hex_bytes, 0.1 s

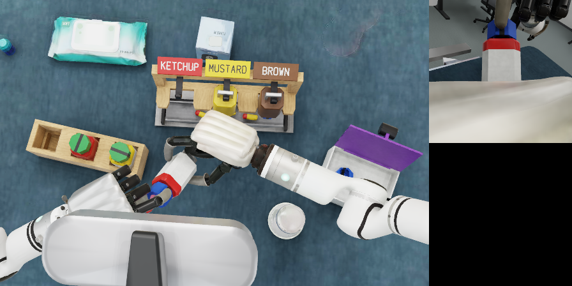R -58 913 124, -75 37 -55, -66 -34 67, 43, tips -19 92 124, -34 133 145, -32 81 87, -42 81 67, -56 83 55. L -92 872 73, 80 57 18, 56 -82 13, 35, tips -3 93 122, 13 128 146, 18 80 84, 35 78 77, 50 82 63. Camera 1124, 0 98 18, 100 0 0

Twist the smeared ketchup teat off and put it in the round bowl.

8008008008008008006017F37D982D809859807800800800800800800800800800800800800800800800FFF800800800800800800800800800800800800800800800
